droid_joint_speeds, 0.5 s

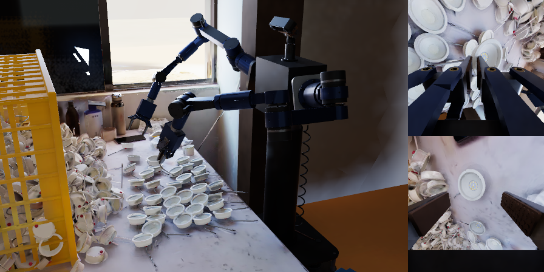R joints -31 2 -94 125 23 87, 548 -516 83, 50 21 -84, -86 10 -50, 74. L joints -2 58 -69 69 -47 106, 552 49 159, 23 -47 -85, 41 -75 52, 7. Camera 933 1618 845, -32 -88 -34, -94 34 0

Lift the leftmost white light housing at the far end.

[0.00, 0.00, 0.00, 0.00, 0.00, 0.00, 0.00, -0.01, 0.02, -0.04, -0.04, 0.04, 0.11, 0.98]
